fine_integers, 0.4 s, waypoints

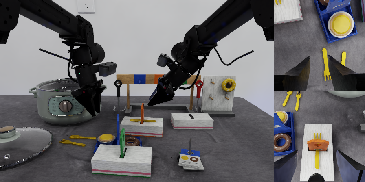R 411 -46 112, 8 69 -72, 99 -11 0, 59. L 368 133 92, -5 -21 -98, -97 24 0, 27. Camera -224 -15 309, 97 3 -25, 3 -100 0
41119,-4624,11241,-18826,-16801,-7610,5858,36787,13280,9170,18265,-23394,2024,2705

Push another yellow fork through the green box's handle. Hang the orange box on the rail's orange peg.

41116,-4620,11233,-18828,-16800,-7617,5818,33350,22835,5835,17688,-24217,1634,2780
